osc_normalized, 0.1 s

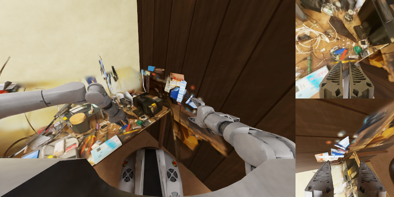R 187 -253 257, 94 0 -35, -35 1 -94, 119. L 204 190 94, 30 -21 -93, 28 -91 29, 26. Base. Camera -236 25 573, 87 0 -50, 0 -100 0

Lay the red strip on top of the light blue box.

[0.000, 0.000, 0.000, 0.000, 0.000, 0.000, -0.98, 0.001, 0.005, -0.038, 0.067, 0.043, -0.080, 0.54, 0.000, 0.000, 0.000]
